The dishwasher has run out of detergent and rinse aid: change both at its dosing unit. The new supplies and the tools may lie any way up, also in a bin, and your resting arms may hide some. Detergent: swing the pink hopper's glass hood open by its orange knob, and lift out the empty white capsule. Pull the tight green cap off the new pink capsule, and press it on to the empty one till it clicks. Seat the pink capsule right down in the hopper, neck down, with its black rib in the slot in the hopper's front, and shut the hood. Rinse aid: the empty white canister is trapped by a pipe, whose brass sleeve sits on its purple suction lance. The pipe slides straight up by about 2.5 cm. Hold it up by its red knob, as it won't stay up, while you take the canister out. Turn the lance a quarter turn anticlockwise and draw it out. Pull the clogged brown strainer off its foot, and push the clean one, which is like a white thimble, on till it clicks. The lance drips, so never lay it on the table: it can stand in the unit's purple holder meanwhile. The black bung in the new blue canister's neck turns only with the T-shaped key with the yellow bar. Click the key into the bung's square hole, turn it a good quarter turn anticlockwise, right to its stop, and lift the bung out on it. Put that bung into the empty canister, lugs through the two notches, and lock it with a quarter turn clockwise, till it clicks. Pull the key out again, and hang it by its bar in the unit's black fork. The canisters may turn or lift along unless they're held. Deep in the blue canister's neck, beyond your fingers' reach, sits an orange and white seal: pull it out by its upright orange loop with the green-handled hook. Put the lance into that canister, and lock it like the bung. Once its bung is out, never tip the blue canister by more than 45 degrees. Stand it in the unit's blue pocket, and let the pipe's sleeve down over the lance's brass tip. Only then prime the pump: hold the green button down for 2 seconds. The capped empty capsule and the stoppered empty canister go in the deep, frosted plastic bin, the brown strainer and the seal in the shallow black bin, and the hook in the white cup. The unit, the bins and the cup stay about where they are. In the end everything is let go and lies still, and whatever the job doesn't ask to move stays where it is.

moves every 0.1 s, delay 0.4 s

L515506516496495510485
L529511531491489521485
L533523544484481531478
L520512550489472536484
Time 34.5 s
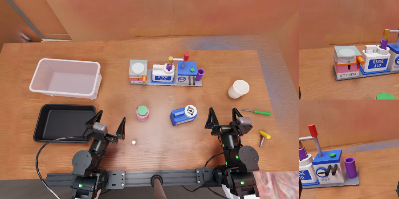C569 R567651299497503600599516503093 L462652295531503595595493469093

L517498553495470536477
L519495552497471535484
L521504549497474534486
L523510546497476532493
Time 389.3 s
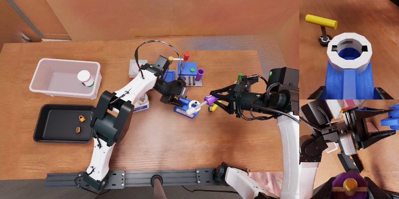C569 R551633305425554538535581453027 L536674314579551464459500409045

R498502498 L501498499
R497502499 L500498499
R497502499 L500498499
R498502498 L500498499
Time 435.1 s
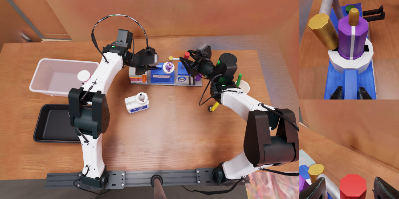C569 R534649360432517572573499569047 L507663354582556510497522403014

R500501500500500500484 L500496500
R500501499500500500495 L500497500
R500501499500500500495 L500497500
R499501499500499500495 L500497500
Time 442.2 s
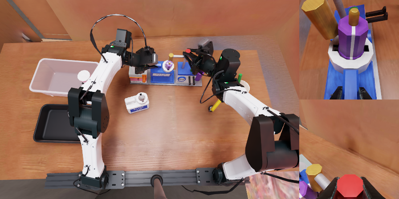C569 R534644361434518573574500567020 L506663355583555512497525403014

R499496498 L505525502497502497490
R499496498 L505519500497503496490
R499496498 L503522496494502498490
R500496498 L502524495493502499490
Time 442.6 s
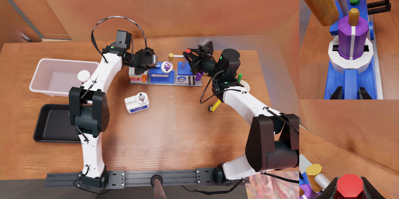C569 R534644361434518573574500567020 L505667356581557513498525403014

R499496498 L502524495493502499490
R499496498 L502524495493502499490
R499496498 L502524495493502499490
R500496499 L502524495493502499490
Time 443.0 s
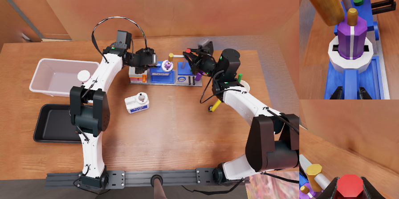C569 R534644361434518573574500567020 L506666358582555514498528404014

R500496498 L502523496493502499490
R499496498 L501521497495501501490
R499496498 L500514500
R499497498 L500506501
R500496498 L499505501
R500497498 L499505501
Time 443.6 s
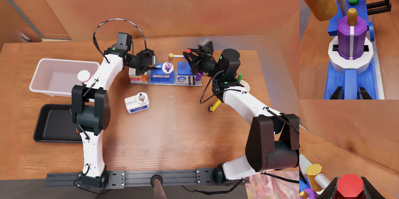C569 R534644361434518573574500567020 L506670357584553510497523403014

R499496498 L500505501
R499497498 L500505501
R499496498 L499505501
R499496498 L499505501
R499496498 L500505501
R500496499 L499505501
R500496499 L499505501
R499497498 L499505501
R499497498 L500505501
R499497498 L500505501
R499497498 L499505501
R499497498 L500505501
R499497498 L501508502500500504490
R499497498 L502511502499500506490
R499497498 L501515502498500507490
R499497498 L498520504498499509490
R499497498 L500517498498499507490
R498497498 L504514492497500505490
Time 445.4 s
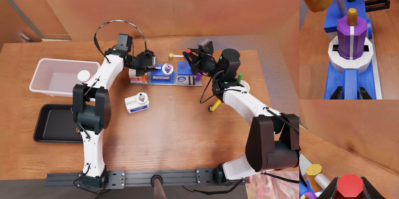C569 R534644361434518573574500567020 L506671356584554509496521402014

R498497498 L506514488495500504490
R499497498 L509515485494501504490
R499497498 L511515481493501504490
R499497498 L513515478492501503490
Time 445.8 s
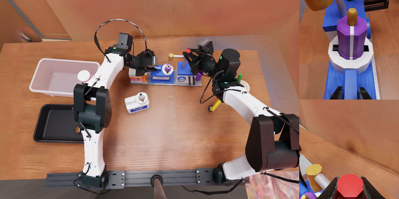C569 R534644361434518573574500567020 L506671356584555507496519402014

R499497498 L514515476491501503490
R499497499 L513514476490501503490
R498497499 L514514474489502503490
R498497499 L517514471488502502490
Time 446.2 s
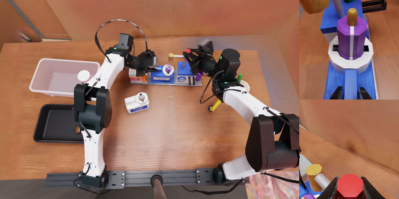C569 R535644360434518573574500567020 L507671355584554506495519402014

R498498499 L516514471488502502490
R498498500 L516513472488502502490
R499498500 L513515474488502503490
R499498500 L511517476487501503490
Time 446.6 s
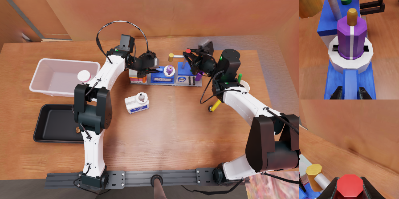C569 R535644360434518573574500567020 L508671354584554506495519402014

R498497500 L509519484485501503490
R498497500 L507520492483501503490
R499497501 L506521498482501502490
R499498502 L504524502483500501490
R499498502 L501525503486500501490
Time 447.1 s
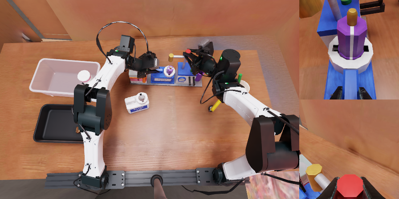C569 R535644360434518573574500567020 L508671354584554506495519402014

R499498502 L498526505488499502490
R499498502 L495528507490499503490
R499498502 L493530510492499503490
R499498502 L495529507495499504490
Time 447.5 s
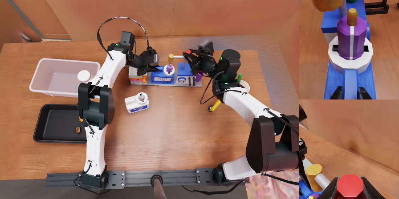C569 R534644360433518572574500568020 L508672356584555500495508400014

R500498502 L496529503496499505490
R500498502 L498516503499500502490
R499498502 L500501504502500498490
R499498502 L500502504
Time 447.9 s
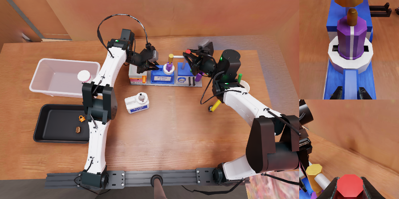C569 R534644360433518572574500568020 L508672358585552496495500400014

R500498502 L500502502
R500498502 L499503502
R499498502 L499503502
R499498502 L499503502
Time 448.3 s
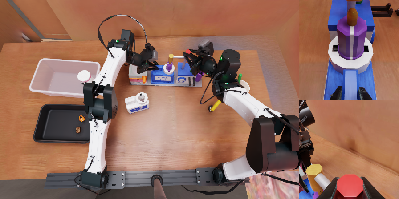C569 R534644360433518572574500568020 L508673359586551496495499400014

R499498502 L499503502
R500498502 L499503502
R500498502 L499503502
R499498502 L499503502
R499498502 L500503502
R499498502 L500503502
R499498502 L500503502
R499498502 L500503501
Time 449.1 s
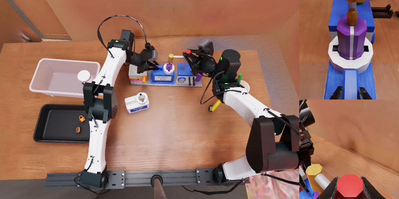C569 R534644360433518572574500568020 L508673359586550496496499400014

R500498502 L500503501
R500498502 L500503501
R500498502 L500503501
R500498502 L500503501
R499498502 L500503501
R499498502 L500503501
R499498502 L500503501
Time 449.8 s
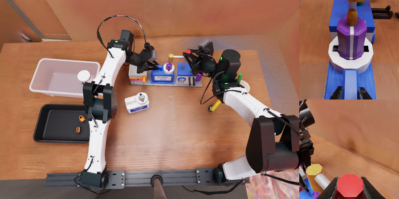C569 R534644360433518572574500568020 L508673359587549496496499400014

R499498502 L500503501
R500498502 L500503501
R500498502 L500503501
L500503501
L500503501
L500503501
L500503501
L500503501
L500503501
L500503501
L500503501
L500503501501500502530
L500503501501500502530
L499505499499500503521
L498508498497499505500
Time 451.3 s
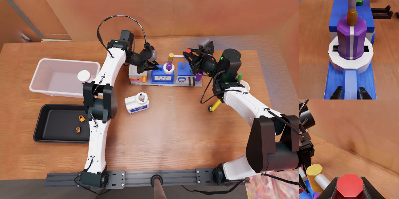C569 R534643360433517572573500568020 L508673359587549496496499400014

L497510499497498506500
L496512498496498507500
L496513498496498507500
L496513498496498508500
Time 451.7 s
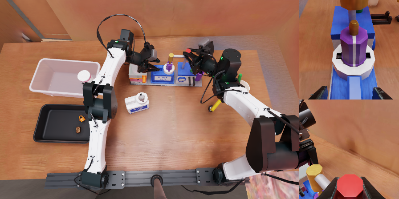C569 R534643360433517572573500568020 L509671360589545496494504400043

L496514498495497508500
L496514498495497508500
R501512498499500499500 L484508498495497507500
R501522496498500499500 L473501499495497506500
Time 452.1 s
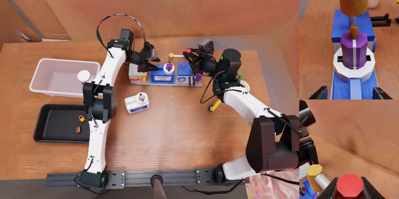C569 R534643360433517572573500568020 L509670360590544496493505400043

R501527496 L465496501496497506500
R501531496497501498500 L464496503498498506500
R501534495496501498500 L477510501498499507500
R501536495496501497500 L489522499497500507500
R502539494493501497500 L497525496494500508500
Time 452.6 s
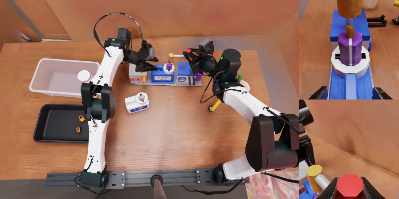C569 R534644360432516572573500569020 L505666360590544496494503400043

R502541492490502496500 L500525494492499508500
R502543491489502496500 L500524495492499508500
R503546490487502496500 L499524494491499508500
R503545490487502496500 L499522494491499508500
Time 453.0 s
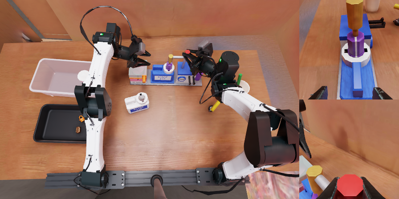C569 R534646361432514572572500569020 L498661362590543499496508400043

R503543490488502497500 L499522494492499508500
R502524493494502498500 L499523495492499508500
R501506497500502499500 L499524494492499508500
R501506497 L499523494492499508500
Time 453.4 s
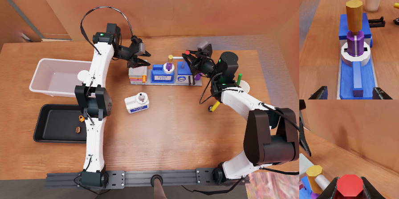C569 R534648361432515571572500569020 L498661362590543499496508400043

R501508497 L499524494491499508500
R501508497 L499524494491499508500
R501508497 L499523494492499508500
R501508497499502498500 L499523495492499508500
R501508497499502498500 L499524494492499508500
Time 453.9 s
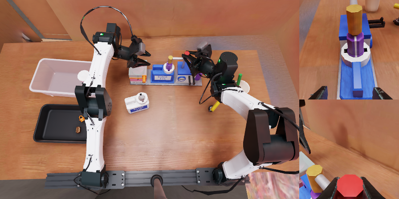C569 R534649361431516571572500569020 L498661362590543499496508400043

R501508497 L499523494492499508500
R501508497 L499524493491499508500
R501508497 L499524494491499508500
R502508497 L499524494491499508500
R501508497 L499523494492499508500
R501508496 L499523495492499508500
R501508496 L499524494492499508500
R501508496 L499523495492499508500
R501508496 L499524494491499508500
R501508496 L499523494492499508500
R501507496 L499523495492499508500
R501505497 L499524494492499508500
R501504497 L499523494492499508500
R501502498 L499524494491499508500
R501502498 L499524494491499508500
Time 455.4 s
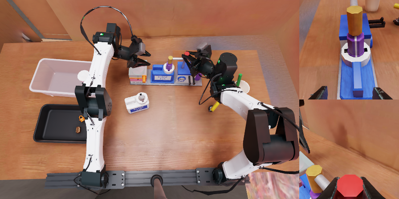C569 R534649361432516572573500569020 L498661362590543499496508400043

R501502498 L499523494492499508500
R501502498 L499523495492499508500
R501502498 L499523494492499508500
R501501498 L499523495492499508500
R501501498499500500528 L499523494492499508500
R501501498499500500528 L499523494492499508500
R501500500499500500515 L499524494491499508500
L499524494491499508500
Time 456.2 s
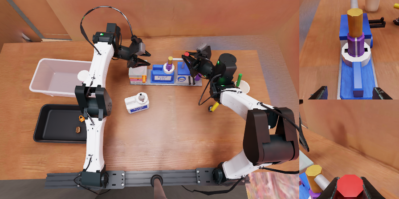C569 R534650361433516572573500568020 L498661362590543499496508400043

L499523495492499508500
L499523495492499508500
R513497488 L499523495492499508500
R525494475 L499523495492499508500
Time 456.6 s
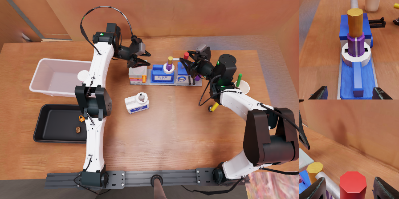C569 R534651360433517572573498568047 L498661362590543499496508400043

R537495466495505500494 L499523495492499508500
R546496465491511498494 L499521496494499508500
R538498474485517495483 L499516498496499507500
R530498484481522492486 L499510498497499505500
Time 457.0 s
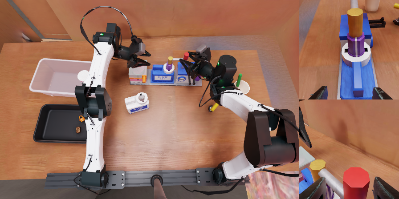C569 R535651357433518572573499568047 L498661361590543499496507400043

R520504503479527490480 L499508498497499504500
R514503520480530488486 L499508498497499504500
R506503534479533488485 L499508498497499504500
R504509540477536488491 L499508498497499504500
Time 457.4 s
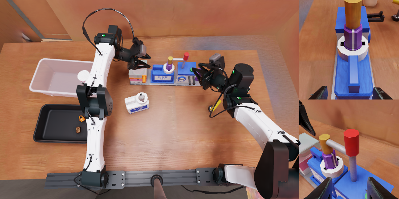C569 R547651344441533574580508560031 L498665361589545497495503400043

R506516540476538488492 L499508497497499504500
R509517536477539487500 L499508497497499504500
R512519529486532490500 L499506497497499503500
R512522524495524494500 L499502499
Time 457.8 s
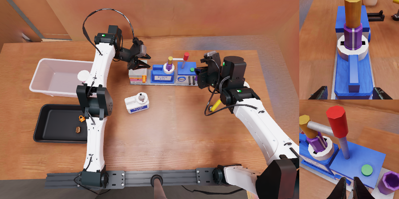C569 R546654345465561571592510537005 L498665361589546497495503400043

R513519514498516497500
R510512511499510499500
R505506510500507500500
R504506509500505500500
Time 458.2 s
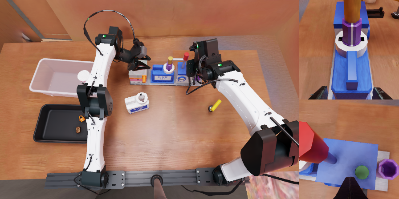C569 R545660352493580559600502508000 L498667360588547497496501400043

R503505509500504500500
R503506509500504500500
R503506509500504500500
R503506509500504500500 L500498499
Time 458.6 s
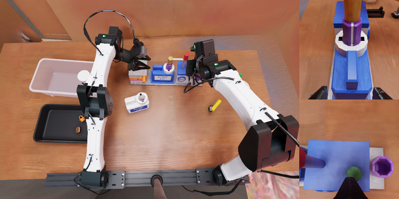C569 R547663353499581558600501500000 L497667360588547497496501400043

R503506509500504500500 L500496499
R502506509500504500500 L500496500
R502504508 L500495500
R501500506 L500495500
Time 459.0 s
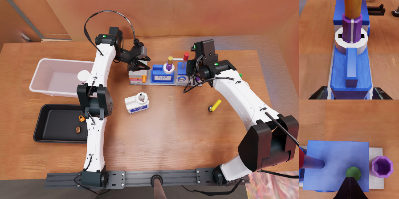C569 R547663353500581558600501500000 L497668360587549496496499400043

R501497506 L500495500
R500497506 L500495500
R500498506 L500495500
R500499505 L500495500
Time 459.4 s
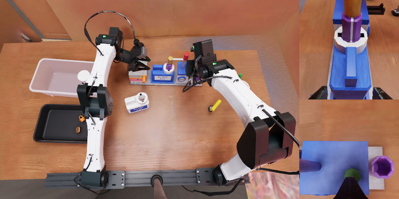C569 R547665354501582557600500497000 L497668360587549496496499400043

R500499505 L500495500
R501499505 L500495500
R501499505 L500495500
R500499505 L500495500
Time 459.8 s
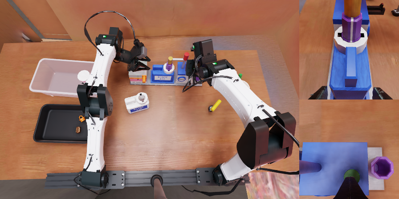C569 R547664354501582557600500497000 L497668360587549496496499400043

R500499505 L500495500
R500499505 L500495500
R500499505 L500495500
R500499505 L500495500
R500499505 L500495500
R500499504 L500495500
R500500502 L500495500
L500495500
L500495500
R503504503 L500495500
R505509505499499501500 L500495500
R505514504 L500495500
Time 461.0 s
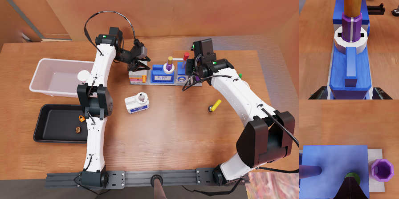C569 R547664355502581558600500496000 L497668360587549496496499400043

R505517504 L500495500
R504517502 L500495500
R503519498497498500500 L500495500
R503522494495498499500 L500495500
R504526491494498499500 L500495500
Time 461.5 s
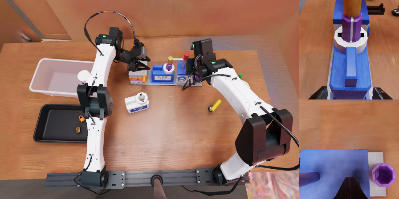C569 R548666357502581559600501496000 L497668360587549496496499400043

R504530487491498499500 L500495500
R504532484488498499500 L500495500
R504534482486498498500 L500495500
R505537479484498498500 L500495500
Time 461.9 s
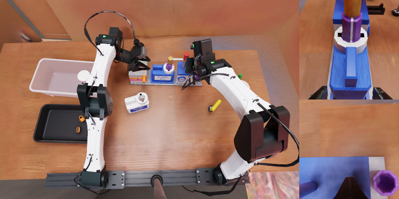C569 R548667359501580560600502496000 L497668360587549496496499400043

R504533481486498499500 L500495500
R504531482488498499500 L500495500
R503533479488498498500 L500495500
R502535475488498497500 L500495500
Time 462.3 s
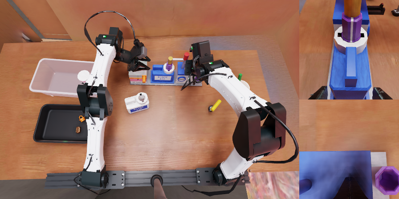C569 R548672358502582557600501496000 L497668360587549496496499400043

R502535475488498498500 L500495500
R503535475487498498500 L500496500
R504536474487498497500 L500495500
R503535475487498498500 L500495500
R504535475487498498500 L500495500
R504535475488498498500 L500496500
R503535475488498498500 L500495500
R503536475487498498500 L500495500
R504536474487498497500 L500495500
R504535475487498498500 L500495500
R504535475487498498500 L500495500
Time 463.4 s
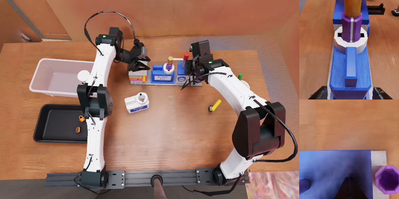C569 R548672358502583556600500496000 L497668360587549496496499400043

R504535475487498498500 L500495500
R503535475487498498500 L500495500
R503535475487498498500 L500495500
R503535475487498498500 L500495500
R503535475487498498500 L500495500
R503535475487498498500 L500495500
R504535475487498498500 L500496500
R504535475487498498500 L500496500
R503535475487498498500 L500497500
R503535475487498498500
R503535475487498498500
R503535475487498498500
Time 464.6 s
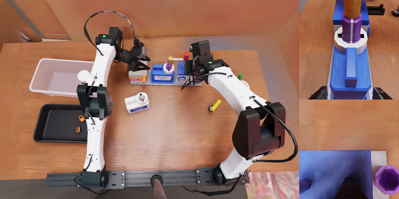C569 R548672358502583556600500496000 L497668360587549496496499400043

R503535475487498498500
R503535475487498498500
R504535475487498498500
R504535475487498498500
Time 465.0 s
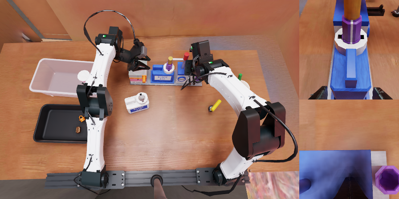C569 R548672358502583556600500496000 L497667360587549497496500400043

R503535475487498498500
R503535475487498498500
R503535475487498498500
R503535475487498498500
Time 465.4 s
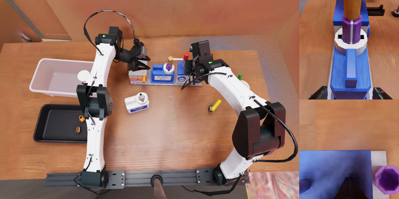C569 R548672358502583556600500496000 L497667360587549497496500400043

R503535475487498498500
R504535475487498498500
R504535475487498498500
R503535475487498498500
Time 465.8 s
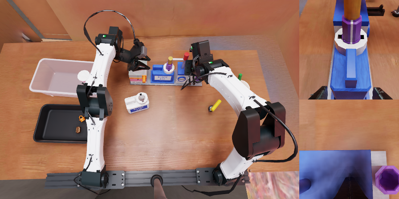C569 R548672358502583556600500496000 L497667360587549497496500400043

R503535475487498498500
R503535475487498498500
R503535475487498498500
R503535475487498498500
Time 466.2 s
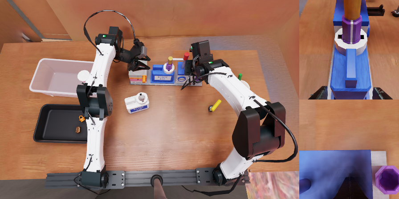C569 R548672358502583556600500496000 L497667360587549497496500400043

R504535475487498498500
R504535475487498498500
R503535475487498498500
R503535475487498498500
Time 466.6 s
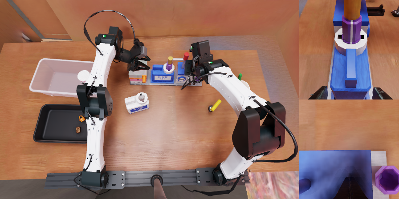C569 R548672358502583556600500496000 L497667360587549497496500400043

R503535475487498498500
R502519479490498498500 L485488481500496498500
R502504483493499499500 L470476462500493496500
R502489487496499499500 L457469444499490494500
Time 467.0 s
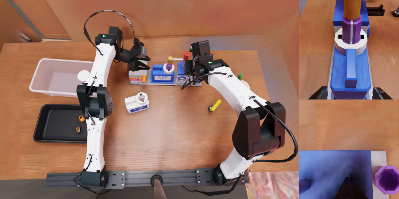C569 R548672358502583556600500496000 L497667360587549497496500400043

R501474492501499500500 L449469444501488492500
R504465487505496501514 L447489442498487492500
R509462480508493502509 L450506441496488492500
R519469459511484504525 L452521441497489492500
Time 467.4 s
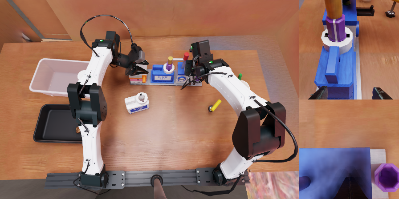C569 R548672357503584554600500496000 L493664352588548500499501400043

R530482442513478505519 L453526443501490492500
R537501431512472504533 L459532449503491493500
R533512430512466504524 L465536454505493494500
R529524433512462504535 L491530473504496496500
